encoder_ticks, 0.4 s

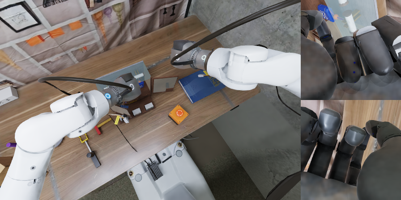R joints -6 -67 -38 -122 -55 30 61, 593 -277 305, 41 -65 -64, -84 -54 0, 0, tips -37 -155 231, -40 -161 231, -11 -127 172, 11 -127 167, 23 -134 139. L joints -11 35 59 -90 52 -49 -32, 586 0 242, 54 21 -81, 36 -93 0, 0, tips -58 163 212, -65 169 217, -32 148 128, -13 151 125, 2 166 111. Camera 351 12 776, 29 -16 -94, -47 -88 0
1980,1285,1610,659,1427,2392,2743,0,-37,-155,231,-40,-161,231,-11,-127,172,11,-127,167,23,-134,139,1925,2441,2717,1021,2641,1490,1678,0,-58,163,212,-65,169,217,-32,148,128,-13,151,125,2,166,111

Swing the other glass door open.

1980,1285,1610,659,1427,2392,2743,0,-37,-155,231,-40,-161,231,-11,-127,172,11,-127,167,23,-134,139,1945,2444,2721,1016,2657,1503,1689,0,-58,163,212,-65,169,217,-32,148,128,-13,151,125,2,166,111
